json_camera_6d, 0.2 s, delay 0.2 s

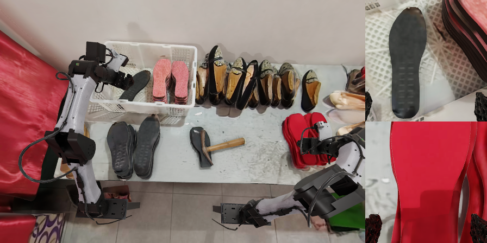R 560 96 861, -7 -3 100, 100 -5 6, 83. L -262 -188 855, 27 -8 96, 89 40 -22, 92. Camera 916, 1 -38 -92
{"right": {"position": [0.560, 0.096, 0.861], "rotation": [-0.051, -0.998, -0.036, 0.997, -0.054, 0.064], "gripper": 0.083}, "left": {"position": [-0.262, -0.188, 0.855], "rotation": [0.366, -0.912, -0.184, 0.889, 0.401, -0.220], "gripper": 0.092}}

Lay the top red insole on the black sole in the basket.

{"right": {"position": [0.561, 0.098, 0.877], "rotation": [-0.055, -0.998, -0.042, 0.997, -0.058, 0.055], "gripper": 0.081}, "left": {"position": [-0.268, -0.188, 0.855], "rotation": [0.366, -0.914, -0.176, 0.898, 0.397, -0.191], "gripper": 0.094}}
